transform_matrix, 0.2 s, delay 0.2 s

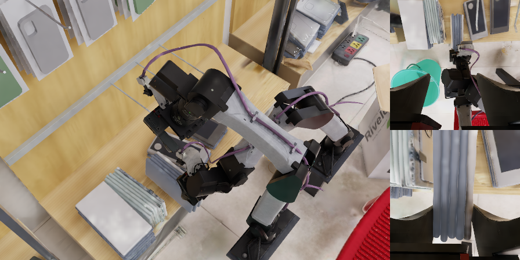R 259 222 112, 70 15 -69, 5 -99 -16, 57. L 271 235 439, 46 1 -89, 0 -100 -1, 87. Camera -104 596 1274, 36 -40 -84, -75 -67 0
right matrix: 0.707 0.052 0.705 0.259 -0.078 -0.985 0.151 0.222 0.702 -0.162 -0.693 0.112; gripper: 0.057
left matrix: 0.889 -0.004 0.458 0.271 -0.009 -1.000 0.008 0.235 0.458 -0.011 -0.889 0.439; gripper: 0.087

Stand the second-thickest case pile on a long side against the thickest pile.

right matrix: 0.711 0.014 0.703 0.302 -0.197 -0.956 0.218 0.243 0.676 -0.293 -0.677 0.107; gripper: 0.019
left matrix: 0.888 -0.004 0.459 0.271 -0.009 -1.000 0.008 0.235 0.459 -0.011 -0.888 0.439
